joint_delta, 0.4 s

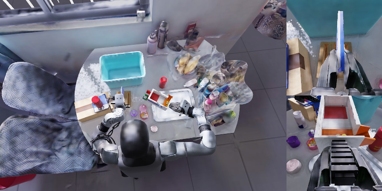R joints 2 -88 9 4 73 -19 60, 261 -215 167, 48 81 -35, 86 -52 -2, 22. L joints -46 39 -22 -27 -87 47 69, 352 98 135, 86 -5 -51, -6 -100 0, 8. Camera -21 -20 1068, 37 -2 -93, -8 -100 -1

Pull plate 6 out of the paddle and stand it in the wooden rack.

R500500500500500500500478 L503496494509530488487492
